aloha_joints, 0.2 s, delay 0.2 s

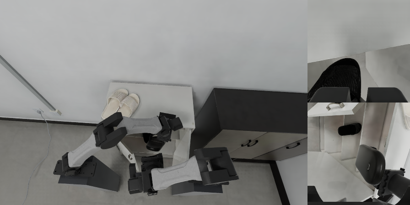R joints 102 102 57 -53 41 6, 62 -96 83, 66 3 -75, 74 12 66, 48. L joints -67 141 106 -43 -10 -55, 187 -117 -15, 24 -13 -96, -19 -98 9, 3. Camera -112 -47 908, 52 1 -85, 5 -100 2
[-1.161, 2.456, 1.849, -0.748, -0.170, -0.968, 0.03, 1.773, 1.784, 1.001, -0.916, 0.714, 0.111, 0.65]

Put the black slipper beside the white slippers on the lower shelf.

[-1.209, 2.532, 1.925, -0.868, -0.397, -1.249, 0.00, 1.772, 1.762, 1.007, -0.916, 0.723, 0.131, 0.66]
